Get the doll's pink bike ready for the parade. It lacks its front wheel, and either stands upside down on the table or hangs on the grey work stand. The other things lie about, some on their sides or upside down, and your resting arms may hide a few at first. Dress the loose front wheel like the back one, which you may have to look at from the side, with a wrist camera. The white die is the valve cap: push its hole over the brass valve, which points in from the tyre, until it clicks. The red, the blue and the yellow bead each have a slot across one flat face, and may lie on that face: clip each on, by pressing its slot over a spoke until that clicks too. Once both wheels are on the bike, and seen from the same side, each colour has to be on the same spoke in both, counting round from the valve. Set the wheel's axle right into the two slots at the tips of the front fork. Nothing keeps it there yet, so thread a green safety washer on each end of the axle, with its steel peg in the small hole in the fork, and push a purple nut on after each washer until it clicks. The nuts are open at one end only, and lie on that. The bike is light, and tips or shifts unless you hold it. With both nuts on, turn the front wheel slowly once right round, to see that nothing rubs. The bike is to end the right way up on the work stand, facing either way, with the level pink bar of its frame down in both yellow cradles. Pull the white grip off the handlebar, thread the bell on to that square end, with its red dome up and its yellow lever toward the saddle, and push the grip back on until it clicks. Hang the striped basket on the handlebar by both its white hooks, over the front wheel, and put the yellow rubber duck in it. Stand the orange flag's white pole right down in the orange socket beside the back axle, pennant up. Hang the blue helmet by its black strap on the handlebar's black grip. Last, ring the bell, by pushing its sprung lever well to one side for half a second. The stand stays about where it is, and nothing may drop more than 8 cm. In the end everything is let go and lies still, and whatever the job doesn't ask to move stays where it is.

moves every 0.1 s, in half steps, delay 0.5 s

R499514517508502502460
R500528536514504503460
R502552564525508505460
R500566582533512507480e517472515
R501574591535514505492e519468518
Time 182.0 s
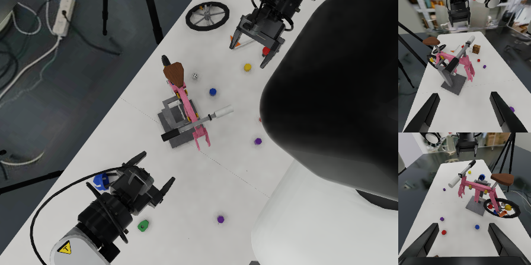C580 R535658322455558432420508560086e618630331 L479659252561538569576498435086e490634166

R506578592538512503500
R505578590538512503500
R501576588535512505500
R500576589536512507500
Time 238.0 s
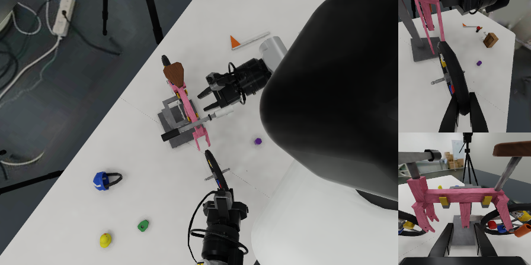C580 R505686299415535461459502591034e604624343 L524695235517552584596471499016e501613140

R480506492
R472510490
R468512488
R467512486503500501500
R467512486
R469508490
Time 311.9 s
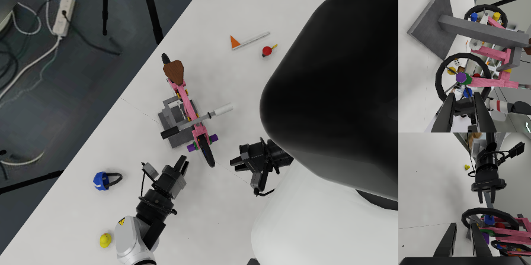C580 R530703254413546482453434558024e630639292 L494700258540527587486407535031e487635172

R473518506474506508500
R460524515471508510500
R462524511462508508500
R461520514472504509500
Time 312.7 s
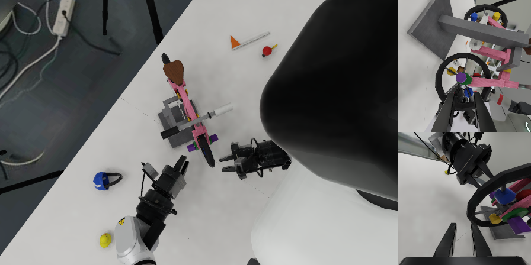C580 R521714256406531483474472592024e607649302 L494700258540527587486407535031e487635172

hold
hold
hold
hold
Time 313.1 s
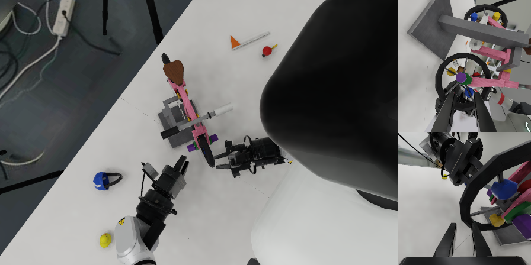C580 R517716257405526482476479595024e599651301 L494700258540527587486407535031e487635172

hold
R500500500500500500540
R500500500500500500540
R500500500500500500540
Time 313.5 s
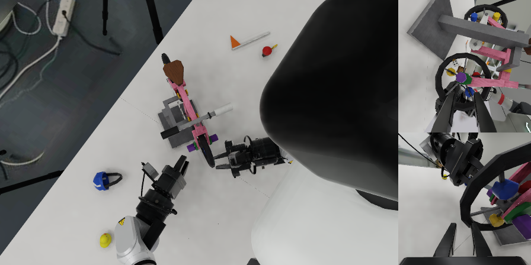C580 R517716257405526482476479595024e599651301 L494700258540527587486407535031e487635172

R500500500500500500528
R500500500500500500516
R500500500500500500505
hold
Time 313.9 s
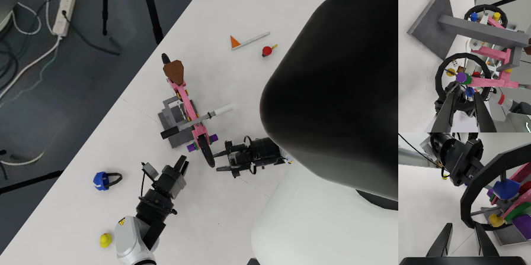C580 R517716257405526482476479595058e599651301 L494700258540527587486407535031e487635172

hold
hold
hold
hold
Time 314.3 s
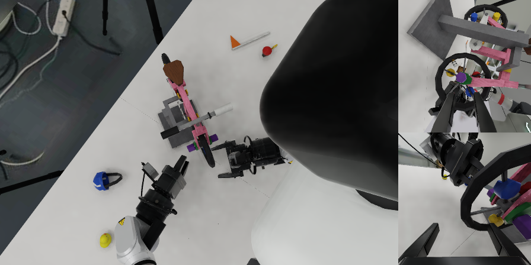C580 R517716257405526482476479595085e599651301 L494700258540527587486407535031e487635172

R491500489493498500500
R483500478484498501500
R472494476487498502500
R469492480494500502500
R482482483489502502500
R496474486482504502500
R502470489479504502500
R506472491481504503500
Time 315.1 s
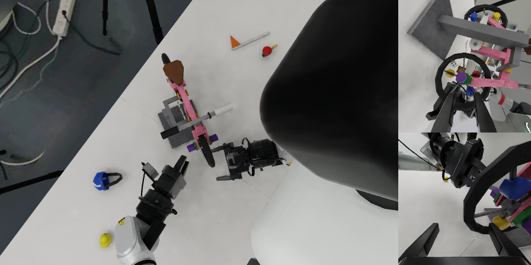C580 R515716253405524479475486596085e597652300 L494700258540527587486407535031e487635172

R504470495481506503500
R502470496481506503500
R500468500480506506500
R499470503482506505500
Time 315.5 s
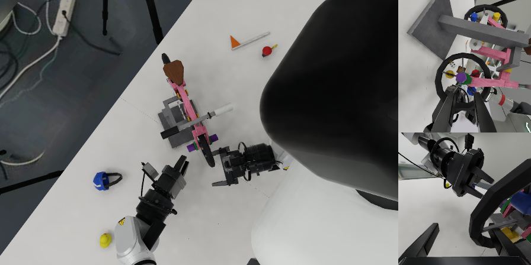C580 R512712250405520478477495597085e595652299 L494700258540527587486407535031e487635172

R498468504483506504500
R497468507483508504500
R493470512483510504500
R493472514484510501500
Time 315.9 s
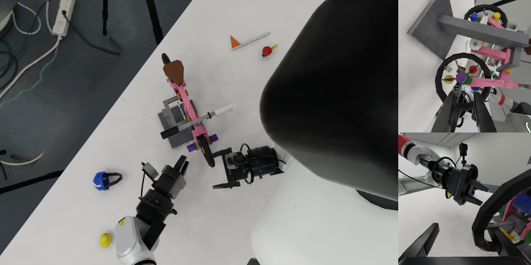C580 R512704249403513480481510598085e597652299 L494700258540527587486407535031e487635172

R489472517486512500500
R489476519487514499500
R487478521489516498500
R486480522489516495500
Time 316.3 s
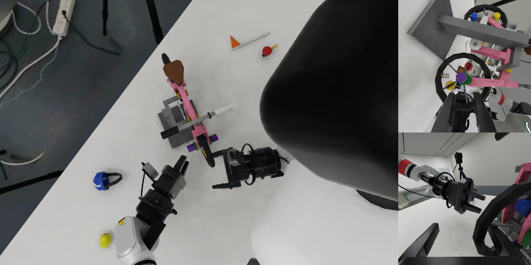C580 R512698249402508483485522596085e599652299 L494700258540527587486407535031e487635172

R497488517495510496500
R511496512
R539512508506492501500
R560520500509486503500
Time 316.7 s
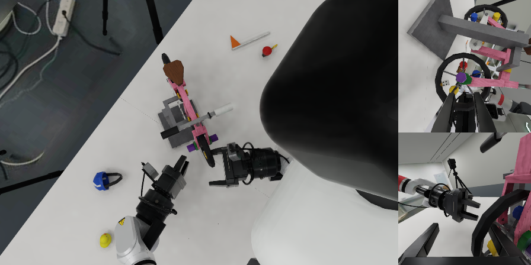C580 R510693252401507491493530595085e601651299 L494700258540527587486407535031e487635172

R555558485528476498500
R541584468544470494500
R516598492558474490500
R498602516563480487500
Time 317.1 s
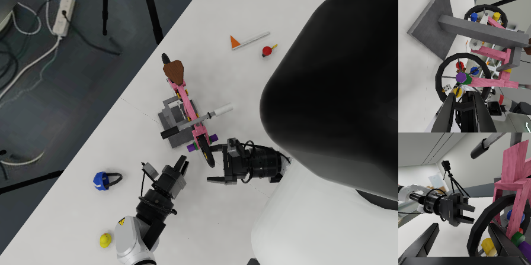C580 R511691254400508495498533594085e603651299 L494700258540527587486407535031e487635172

R480586549560488496500
R470566566552490506500
R468540560535494513500
R470520544520498515500
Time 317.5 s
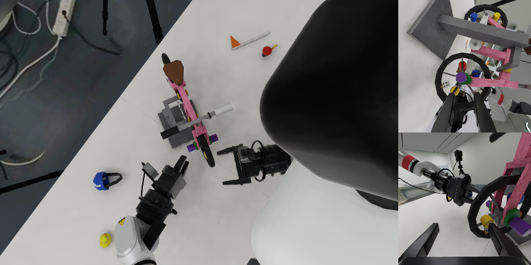C580 R521707251403516479480505598085e602651301 L494700258540527587486407535031e487635172

R483506518511498509500
R493502504
hold
hold
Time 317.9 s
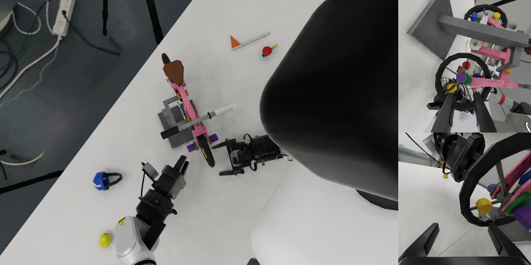C580 R517721262404522480474470592085e595652299 L494700258540527587486407535031e487635172

hold
hold
R499498506500490500500
R499498510502480499500
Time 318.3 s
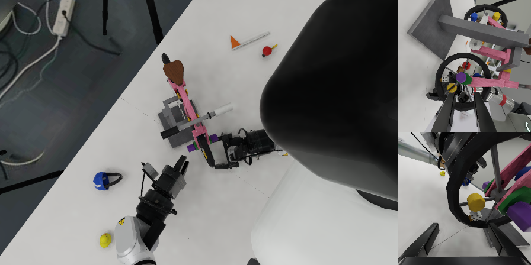C580 R515722264404519480475465590085e590653297 L494700258540527587486407535031e487635172

R499498520504470499500
R501496519504464499500
R498496523506462498500
R499496520506462498500
R499496520506462498500
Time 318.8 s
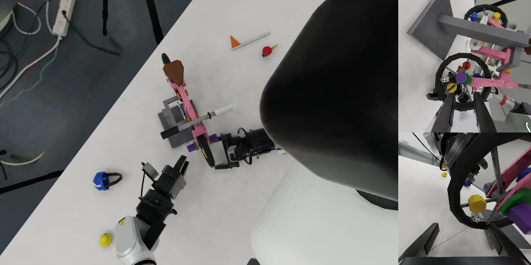C580 R515722265405519474468465588085e589652301 L494700258540527587486407535031e487635172

R500498522506462498500
R500498522506470498500
R499498517506474498500
R501498509503486501500
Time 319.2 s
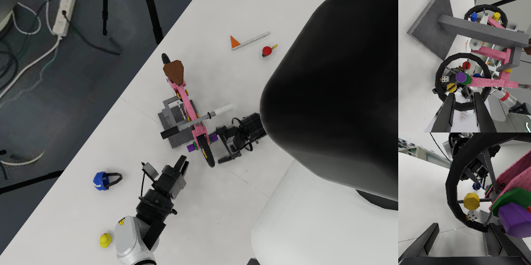C580 R515721268416521450446463576085e583649312 L494700258540527587486407535031e487635172

R497500507
hold
hold
hold
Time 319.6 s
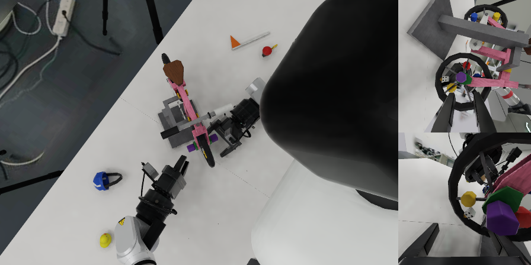C580 R515720271430524432429463560085e576646317 L494700258540527587486407535031e487635172

hold
hold
hold
R493500497
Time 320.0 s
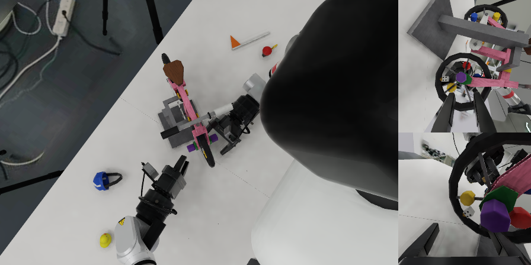C580 R515720272431524432429461558085e574645318 L494700258540527587486407535031e487635172

R485500496502500499500
R482500491499502498500
R481500489497506499500
R488504486493512500500
R496506486491516501500
R499504484490518499500
R497502485491520501500
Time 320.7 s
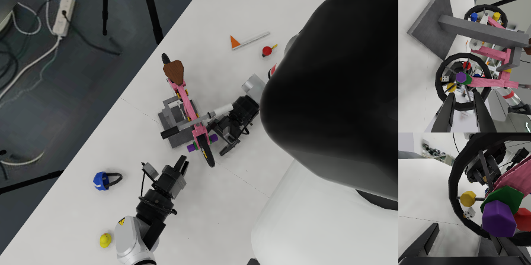C580 R514721271431525432428462558085e574645317 L494700258540527587486407535031e487635172

R497502488493520500500e525514469
R497502488493520500500
R494500492493522500500
R495498489494520499500
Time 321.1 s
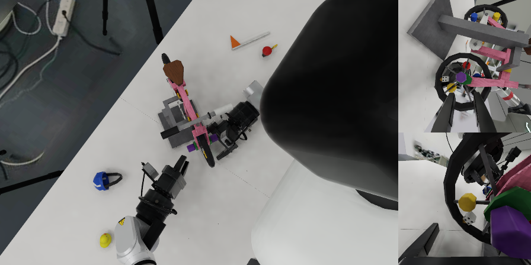C580 R512721268426521436433465566085e575648311 L494700258540527587486407535031e487635172

R495500489494520499500
R497500488494520499500
R497502488495520496500
R500500500500500500500
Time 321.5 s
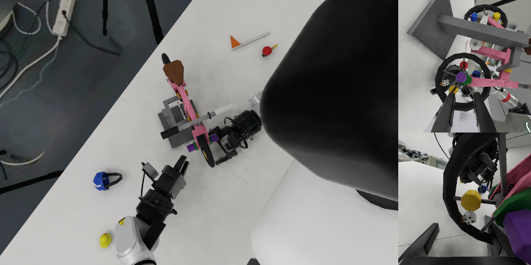C580 R511721265417517448445469577085e579650305 L494700258540527587486407535031e487635172

R500500500500500500500
R494502513
hold
hold
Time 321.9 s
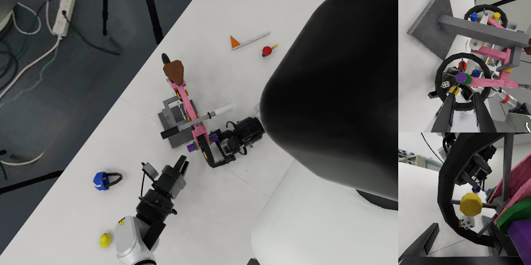C580 R510721264411516458455471584085e582651303 L494700258540527587486407535031e487635172

R498500504
hold
hold
hold
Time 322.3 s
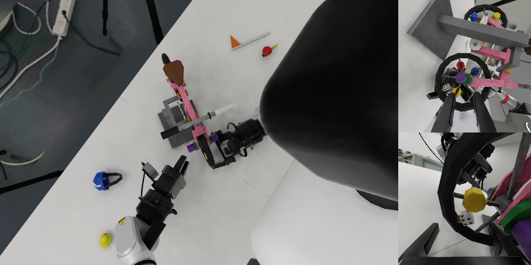C580 R510721263411516458455471584085e583652302 L494700258540527587486407535031e487635172

hold
hold
hold
hold
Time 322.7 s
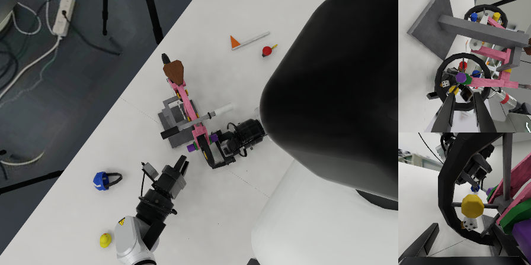C580 R510721263411516458455471584085e583652302 L494700258540527587486407535031e487635172

R499500498502506499500
R498502494502510496500
R502502492499512496500
R503502493499512496500
R502502492501514494500
R503502491503516493500
R503500491500518493500
R502498489497518492500
R501494483492516491500
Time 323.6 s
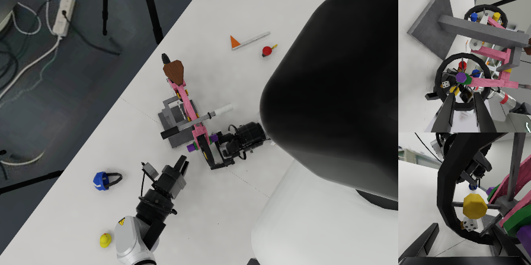C580 R509721262408519465461471587085e586652302 L494700258540527587486407535031e487635172

R502488477486516490500
R503484476483512489500
R505482475480508492500
R509482477484504494500
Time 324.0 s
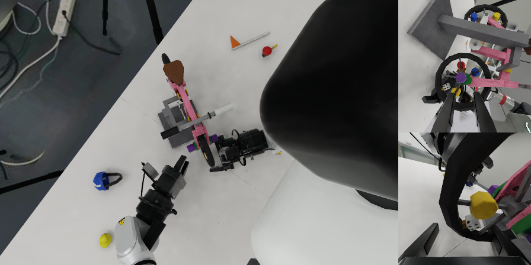C580 R510721261406523476469471590085e591652300 L494700258540527587486407535031e487635172

R511480473487502499500
R511478473488502501500
R509476474487502502500
R506472479485506503500
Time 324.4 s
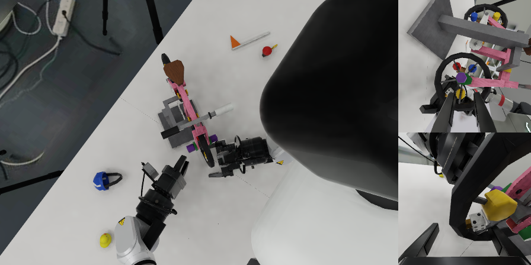C580 R510719257406528482476481595085e596652297 L494700258540527587486407535031e487635172

R503470483484512501500
R501468487483514499500
R498468489481514501500
R496470493481514503500
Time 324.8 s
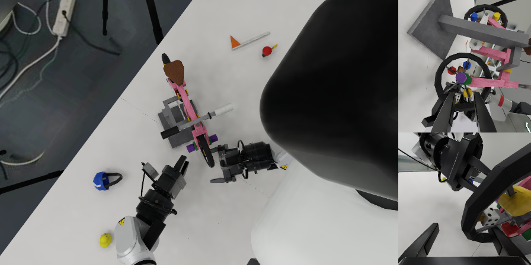C580 R511714252406527481478492597085e601652296 L494700258540527587486407535031e487635172

R496468493481514503500
R495468496482512505500
R494468499480512506500e498500501
R496468501481510508500
